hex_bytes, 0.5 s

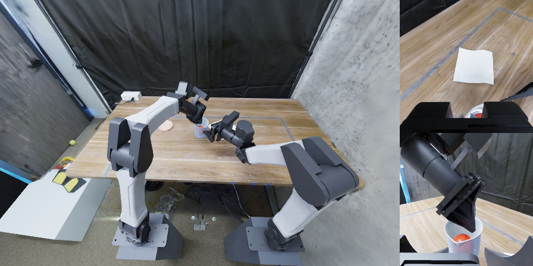R 44 489 477, -73 2 68, 68 0 73, 60. L -5 492 536, 57 68 46, 62 1 -78, 10. Camera 636, 0 73 68, 100 0 0

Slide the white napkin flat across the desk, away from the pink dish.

7DC92B7BF55D6F097265C70E5217249C17F365DFFF
